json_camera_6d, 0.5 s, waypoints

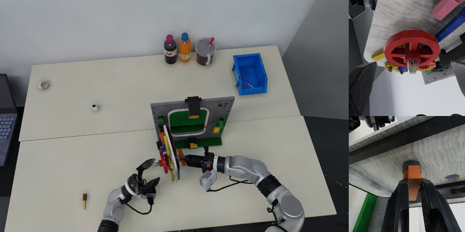R 34 144 857, -96 -7 28, -14 -74 -65, 11. L -66 180 873, 75 -63 -22, -24 -56 79, 82. Camera 1017, -2 -44 -90
{"right": {"position": [0.034, 0.144, 0.857], "rotation": [-0.255, 0.663, -0.704, -0.136, -0.745, -0.653], "gripper": 0.011}, "left": {"position": [-0.066, 0.180, 0.873], "rotation": [0.621, 0.538, 0.570, -0.242, -0.560, 0.792], "gripper": 0.082}}

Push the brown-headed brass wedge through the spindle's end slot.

{"right": {"position": [0.034, 0.144, 0.857], "rotation": [-0.255, 0.663, -0.704, -0.136, -0.745, -0.653], "gripper": 0.000}, "left": {"position": [-0.083, 0.190, 0.883], "rotation": [0.572, 0.607, 0.551, -0.295, -0.475, 0.829], "gripper": 0.042}}
